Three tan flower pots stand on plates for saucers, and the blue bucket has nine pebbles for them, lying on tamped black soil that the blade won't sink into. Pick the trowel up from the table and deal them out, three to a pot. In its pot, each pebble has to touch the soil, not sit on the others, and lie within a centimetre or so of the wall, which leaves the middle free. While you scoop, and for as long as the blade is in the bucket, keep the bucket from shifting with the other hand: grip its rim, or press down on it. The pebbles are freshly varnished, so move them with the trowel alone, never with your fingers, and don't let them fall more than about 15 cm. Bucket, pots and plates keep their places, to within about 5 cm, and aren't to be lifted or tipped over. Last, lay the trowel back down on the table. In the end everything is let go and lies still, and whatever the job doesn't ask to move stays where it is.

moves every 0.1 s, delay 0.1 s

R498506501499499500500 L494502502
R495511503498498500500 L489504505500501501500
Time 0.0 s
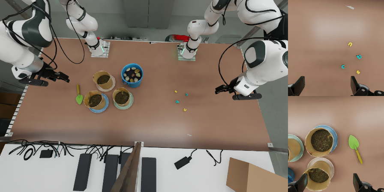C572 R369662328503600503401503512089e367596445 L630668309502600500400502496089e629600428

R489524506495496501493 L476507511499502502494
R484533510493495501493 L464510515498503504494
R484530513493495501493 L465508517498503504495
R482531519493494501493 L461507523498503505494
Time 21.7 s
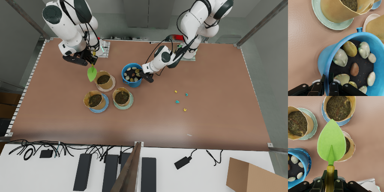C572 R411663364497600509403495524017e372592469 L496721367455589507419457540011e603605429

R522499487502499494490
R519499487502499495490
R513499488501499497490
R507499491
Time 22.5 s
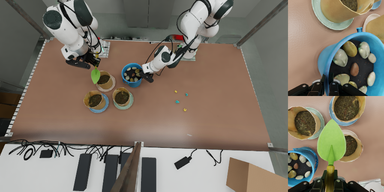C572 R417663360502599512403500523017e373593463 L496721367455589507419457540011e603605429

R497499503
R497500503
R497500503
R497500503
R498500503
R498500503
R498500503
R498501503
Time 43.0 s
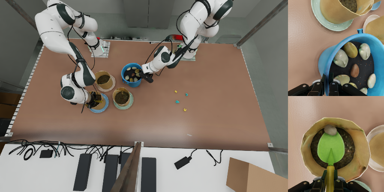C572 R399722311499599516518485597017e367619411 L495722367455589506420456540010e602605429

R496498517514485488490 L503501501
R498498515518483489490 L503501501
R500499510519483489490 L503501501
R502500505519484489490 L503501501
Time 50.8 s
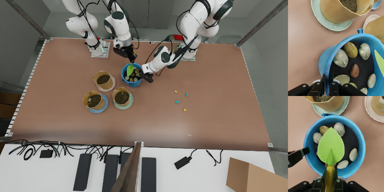C572 R477697391514598485421521558017e380593474 L495722367455589506420456540010e602605429

R492510511495496499490 L503500501
R492509510495497499490 L503500501
R492508509495497499490 L503500501
R492508509496497500490 L503500501
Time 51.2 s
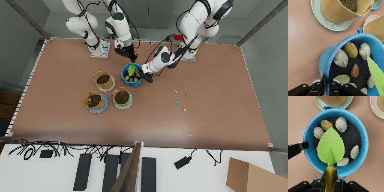C572 R479700394517597484419523553017e380593474 L495722367455589506420456540010e602605429

R491508509496497500490 L503500501
R492508508496497500490 L503500501
R493509508496497499490 L503500501
R492508507496498499490 L503500501
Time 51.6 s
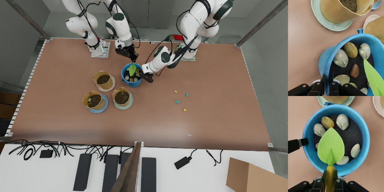C572 R480701395518597484417524550017e380593474 L495722367455589506420456540010e602605429

R491506505497499500490 L503500501
R490504504 L503500501
R490503503 L503500501
R490502503 L503500501
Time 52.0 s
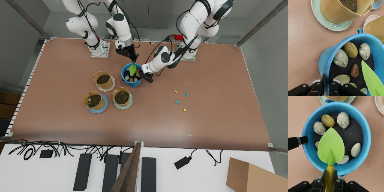C572 R480703396519597483416525549017e380593474 L495722367455589506420456540010e602605429

R490502503 L503500501
R491502502 L503500501
R492500502 L503500501
R493498501 L503500501
R496497501 L503500501
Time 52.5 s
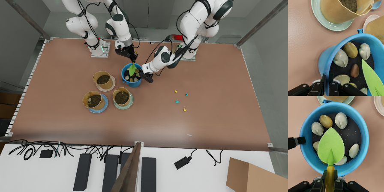C572 R479704397519597482416525549017e380593476 L495722367455589506420456540010e602605429

R498497500 L503500501
L503500501
L503500501
R502501500 L503500501
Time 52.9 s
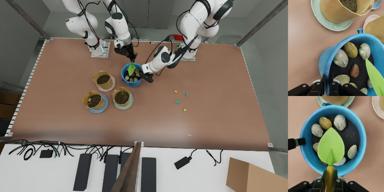C572 R477703397519596480416526548017e379593478 L495722367455589506420456540010e602605429

R502502500 L503500501
R502502500 L503500501
R502502500 L503500501
R502502500 L503500501
R502502500 L503500501
R502502500 L503500501
R502502500 L503500501
R502502500 L503500501
R502502500 L503500501
R502501500 L503500501
L503500501
L503500501
R502499499 L503500501
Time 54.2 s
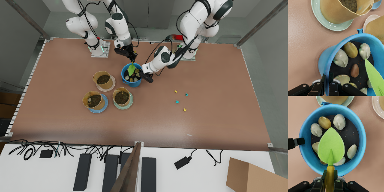C572 R477703397519596481416526548017e379593478 L495722367455589506420456540010e602605429

R502498499 L503500501
R502498499 L503500501
R502504499 L503500501
R501510499 L503500501
R500519499 L503500501
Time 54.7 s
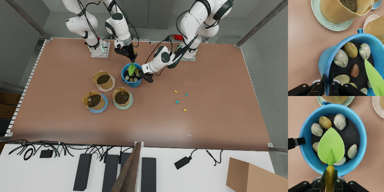C572 R478703397519596481416526548017e379593477 L495722367455589506420456540010e602605429

R500526499499499500490 L503500501
R499527498499499499490 L503500501
R496525497500499499490 L503500501
R494517496503498498490 L503500501
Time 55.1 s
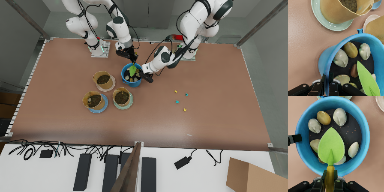C572 R479709398520597484416526548017e381593473 L495722367455589506420456540010e602605429

R493510496506497497490 L503500501
R494506497508497495490 L503500501
R495505499510496494490 L503500501
R495508502506496497490 L503500501
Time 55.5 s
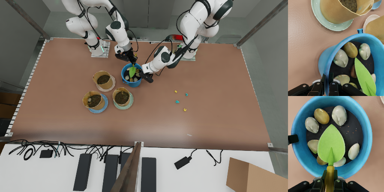C572 R479711397525596490416527548017e381593470 L495722367455589506420456540010e602605429

R493512504501497499490 L503500501
R490515503495498502490 L503500501
R486517501491499503490 L503500501
R481517497491500503490 L503500501
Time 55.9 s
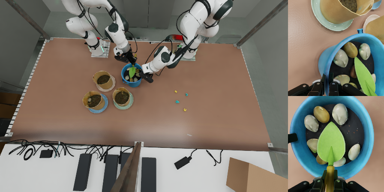C572 R478712396527596492415528545017e381593469 L495722367455589506420456540010e602605429

R477515495492501503490 L503500501
R478511494494502503490 L503500501
R478509493494502503490 L503500501
R478507492494502503490 L503500501
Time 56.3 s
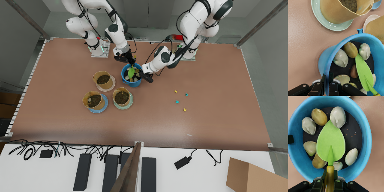C572 R476716396527596488415530543017e381593469 L495722367455589506420456540010e602605429

R478506491493502503490 L503500501
R478506492493502503490 L503500501
R480504494494502503490 L503500501
R480503494495502503490 L503500501
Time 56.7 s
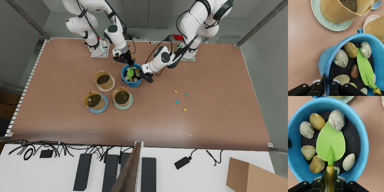C572 R474717394526595485414530542017e381593469 L495722367455589506420456540010e602605429

R480502494495502503490 L503500501
R480502494495503503490 L503500501
R481502495495503503490 L503500501
R483501496495503502490 L503500501
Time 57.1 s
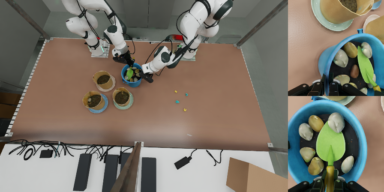C572 R473718393525595484414530541017e381593469 L495722367455589506420456540010e602605429

R484500497496502502490 L503500501
R484500497496502502490 L503500501
R485500498496502502490 L503500501
R485500498496502502490 L503500501
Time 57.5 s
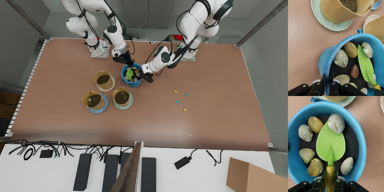C572 R472718393525595483414530541017e381593469 L495722367455589506420456540010e602605429

R488498499497502502490 L503500501
R493497500 L503500501
R497496500 L503500501
R499496498 L503500501
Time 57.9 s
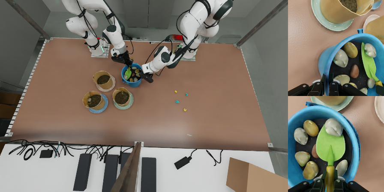C572 R469719393523595480414530542017e380593471 L495722367455589506420456540010e602605429

R499497498 L503500501
R500499498 L503500501
R500499498 L503500501
L503500501
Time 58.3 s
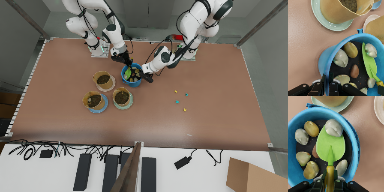C572 R468718393523595479414530542017e380593472 L495722367455589506420456540010e602605429

L503500501
L503500501
L503500501
L503500501
L503500501
L503500501
L503500501
L503500501
L503500501
L503500501
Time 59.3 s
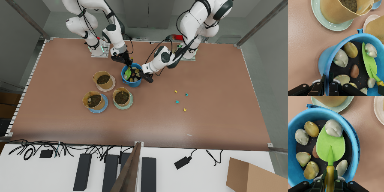C572 R468718393523595480414530542017e380593472 L495722367455589506420456540010e602605429

L503500501
R500501499501498503490 L503500501
R500501499502497506490 L503500501
R500500500503495511490 L503500501
R502501500505494514490 L503500501
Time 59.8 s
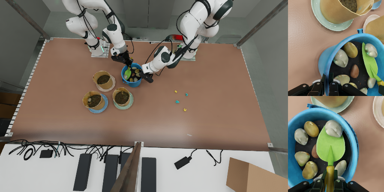C572 R468717393519596480412526540017e380593472 L495722367455589506420456540010e602605429

R503502501506493516490 L503500501
R506505501508493517490 L503500501
R508509503509493518490 L503500501
R510511504510493518490 L503500501
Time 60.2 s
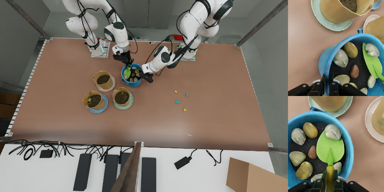C572 R466715393503598483406508533017e381593469 L495722367455589506420456540010e602605429

R510512504510493518490 L503500501
R510513505509493517490 L503500501
R510513506504496513490 L503500501
R509513507499498509490 L503500501
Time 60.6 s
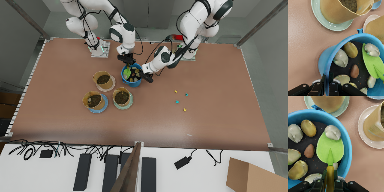C572 R466714392485598487404489526017e384595460 L495722367455589506420456540010e602605429

R508513508494499505490 L503500501
R506511508491500503490 L503500501
R505508508488500502490 L503500501
R504508509487500501490 L503500501
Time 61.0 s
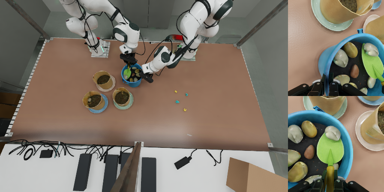C572 R467715392479596481405485527017e386596456 L495722367455589506420456540010e602605429

R506501512488499500490 L503500501
R508494515489499499490 L503500501
R510488517492498498490 L503500501
R511484519495498498490 L503500501
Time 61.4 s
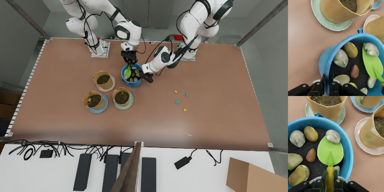C572 R468714392477592470406487531017e386595458 L495722367455589506420456540010e602605429

R510489520498497499490 L503500501
R510496520499497499490 L503500501
R511503521501497498490 L503500501
R511507521502497498490 L503500501
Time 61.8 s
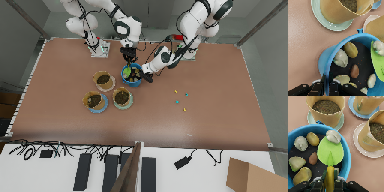C572 R467708391477591465406488532017e385595462 L495722367455589506420456540010e602605429

R511509520503497498490 L503500501
R511509520503497498490 L503500501
R510508519503497498490 L503500501
R509506514502498498490 L503500501
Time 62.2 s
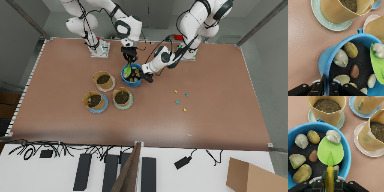C572 R468709394477591465405488530017e385594463 L495722367455589506420456540010e602605429

R506504508 L503500501
R503502502 L503500501
L503500501
L503500501
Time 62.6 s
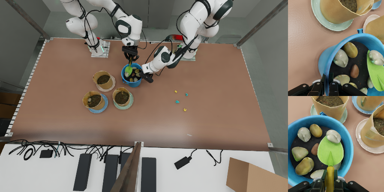C572 R470710397479591465405489528017e385594463 L495722367455589506420456540010e602605429

L503500501
R499500498 L503500501
R499500498 L503500501
L503500501
L503500501
L503500501
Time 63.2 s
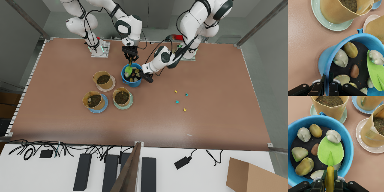C572 R470710397479592466405489529017e385594463 L495722367455589506420456540010e602605429

L503500501
L503500501
R501499501499500501490 L503500501
R501499502496500501490 L503500501
R502497504491500503490 L503500501
R502496507485500504490 L503500501
R500495508480500507490 L503500501
R499495509477501508490 L503500501
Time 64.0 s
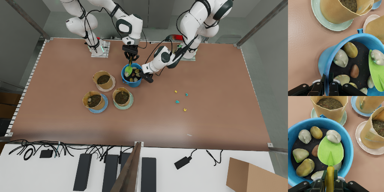C572 R470710397478588459405490530017e386594463 L495722367455589506420456540010e602605429

R491496504479504507490 L503500501
R485498499482507506490 L503500501
R473500491489512505490 L503500501
R464501486493515503490 L503500501
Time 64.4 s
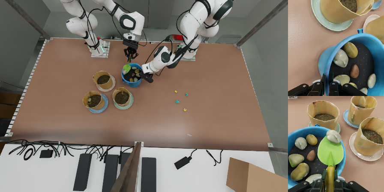C572 R466708400469578445408489537017e387594465 L495722367455589506420456540010e602605429

R473501486496512502490 L503500501
R468500485497513501490 L503500501
R462498486498515501490 L503500501
R465497490498514501490 L503500501
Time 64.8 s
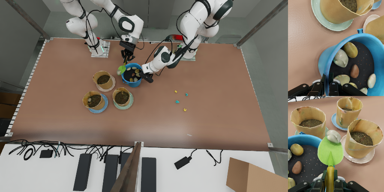C572 R457709396461575447413489549017e386594464 L495722367455589506420456540010e602605429

R460494489498515501490 L503500501
R457492488498516501490 L503500501
R460491490497514501490 L503500501
R457492488497514501490 L503500501
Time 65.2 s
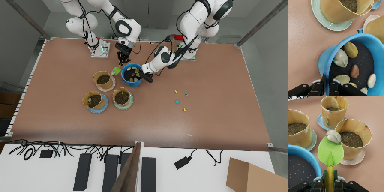C572 R447710392453576455422488561017e385594465 L495722367455589506420456540010e602605429

R455495488497515501490 L503500501
R460496490497513501490 L503500501
R460501489498514501490 L503500501
R459506489498514501490 L503500501
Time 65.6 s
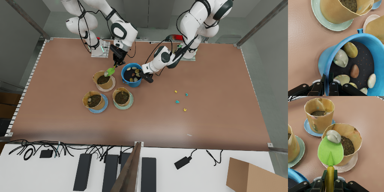C572 R435710388447576462431488571017e383594466 L495722367455589506420456540010e602605429

R469505492498511501490 L503500501
R470509492500509499490 L503500501
R473514491501508496490 L503500501
R473516489504507490490 L503500501
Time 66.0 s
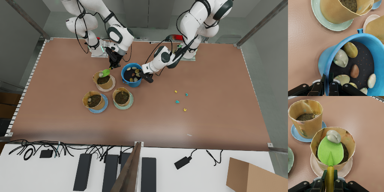C572 R426713385443576468439488579017e382594465 L495722367455589506420456540010e602605429

R472515486506506486490 L503500501
R472510485509503483490 L503500501
R473504485511500482490 L503500501
R475501487513498483490 L503500501
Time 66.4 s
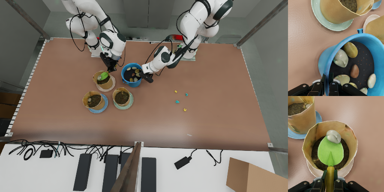C572 R419720381454587480444490582017e380593465 L495722367455589506420456540010e602605429

R478500490514496485490 L503500501
R481501492515495487490 L503500501
R485503494515494489490 L503500501
R488504496515492493490 L503500501
